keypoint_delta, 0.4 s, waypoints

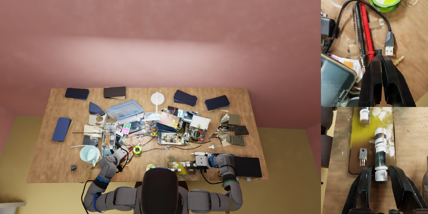R 204 1076 155, -68 73 -2, -2 2 100, 24. L -193 1056 182, 30 92 25, 68 -2 -73, 2. Camera 1092, 1 90 43, 100 -1 0

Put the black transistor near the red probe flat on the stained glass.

R500500500500500505500500496 L498524499499500503505500497
